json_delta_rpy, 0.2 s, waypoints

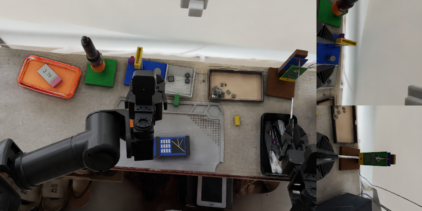R 363 -332 153, 86 -7 -50, -9 -100 0, 13. L 466 86 256, 78 0 -62, 0 -100 0, 39. Camera 155 48 1155, 26 1 -97, 4 -100 0

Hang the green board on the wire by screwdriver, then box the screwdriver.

{"right": {"position": {"x": -29.5, "y": 3.9, "z": -15.8}, "rotation": {"roll": 0.2, "pitch": 5.7, "yaw": 1.0}, "grip": 0.00}, "left": {"position": {"x": 0.1, "y": 0.0, "z": 0.1}, "rotation": {"roll": 0.1, "pitch": 0.0, "yaw": 0.0}, "grip": 0.42}}
